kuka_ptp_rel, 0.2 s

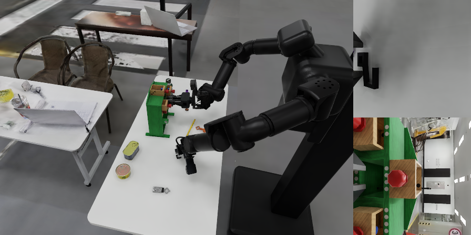R joints -72 -18 123 -75 -84 -40 -57, 621 -33 206, 99 12 -9, 12 -99 0, 19. L joints -82 37 -133 -78 -102 -5 12, 498 157 20, 28 -50 -82, 88 48 0, 32. Camera 330 950 1042, 17 -70 -69, -97 -24 0

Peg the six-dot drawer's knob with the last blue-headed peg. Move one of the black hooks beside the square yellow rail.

R: PTP_REL {A1 -1.13, A2 -1.53, A3 0.69, A4 -3.95, A5 1.67, A6 -0.02, A7 -3.03}
R: GRIP(19.2)
L: PTP_REL {A1 -1.71, A2 0.97, A3 -0.03, A4 -2.20, A5 0.15, A6 -1.20, A7 -0.33}
L: GRIP(32.3)
